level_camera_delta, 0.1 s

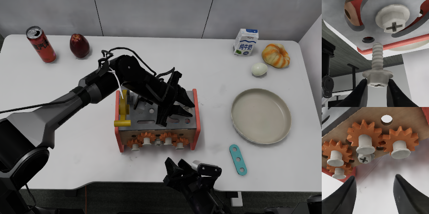R 62 735 159, -39 48 78, 80 60 4, 39. L 88 628 277, 74 66 -14, 29 -12 95, 19. Camera 851, 2 91 41, 100 -3 0

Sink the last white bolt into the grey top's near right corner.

R500500500500500500499 L501502494497499500481
